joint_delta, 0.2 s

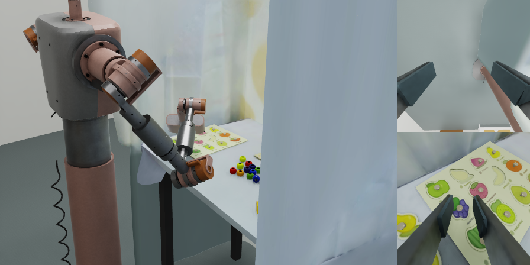R joints 127 -85 -135 -93 33 70 -2, 433 29 55, 42 56 -71, 80 -60 1, 27. L joints -114 -86 102 -109 -12 133 -20, 446 414 90, -3 0 -100, 3 -100 0, 78. Camera -524 -1581 860, 49 78 -39, 85 -53 0

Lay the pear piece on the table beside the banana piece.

R534477505569524480475501
